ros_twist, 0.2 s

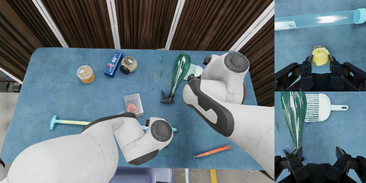R 583 -297 162, 20 -5 -98, -28 -96 -1, 76. L 289 -90 53, -9 -1 -100, -6 -100 1, 33. Camera 250 -14 865, 36 2 -93, 10 -100 1

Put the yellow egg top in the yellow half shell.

right_twist: {linear: {x: 0.000, y: 0.000, z: 0.000}, angular: {x: 0.00, y: 0.00, z: 0.00}}
right_gripper: {position: 0.076}
left_twist: {linear: {x: 0.000, y: 0.002, z: -0.027}, angular: {x: 0.00, y: 0.00, z: 0.00}}
left_gripper: {position: 0.000}
